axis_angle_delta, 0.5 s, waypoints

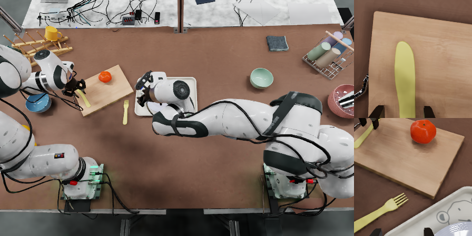R 350 208 200, 35 57 -74, 85 -52 0, 43. L 449 621 35, -1 1 -100, 61 -79 -1, 40. Camera -97 20 1040, 36 1 -93, 0 -100 -1

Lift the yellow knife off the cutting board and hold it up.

right rotation: 0.30 -0.68 0.67 0.1; gripper: 4.4
left position: -0.1 0.0 -0.6; rotation: -0.76 -0.32 0.56 0.4; gripper: 4.0
